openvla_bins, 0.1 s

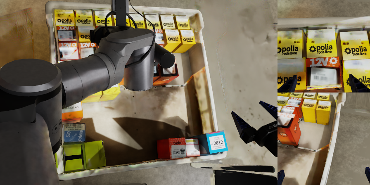R 312 45 750, -43 -63 64, 90 -26 34, 103. L -89 -186 792, -31 -45 84, 94 -5 33, 70. Camera 845, 31 -24 -92

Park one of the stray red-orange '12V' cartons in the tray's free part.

128 128 128 128 128 128 255 127 128 130 128 128 128 134
